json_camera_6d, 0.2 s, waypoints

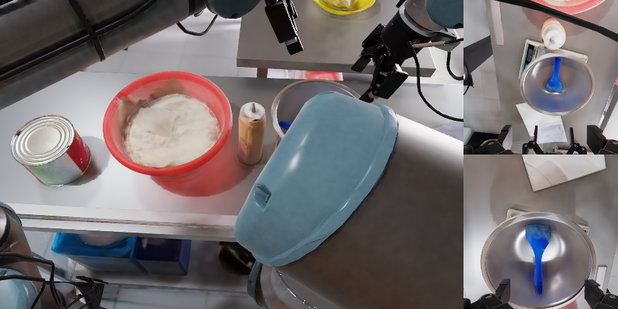R 269 -145 689, -30 50 82, -5 85 -53, 87. L 108 -206 562, 47 51 72, 2 -82 57, 87. Camera 781, -1 -53 -85
{"right": {"position": [0.269, -0.145, 0.689], "rotation": [0.954, 0.198, 0.226, -0.049, 0.845, -0.532], "gripper": 0.087}, "left": {"position": [0.108, -0.206, 0.562], "rotation": [-0.881, 0.258, 0.396, 0.018, -0.819, 0.573], "gripper": 0.087}}

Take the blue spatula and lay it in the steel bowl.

{"done": true}
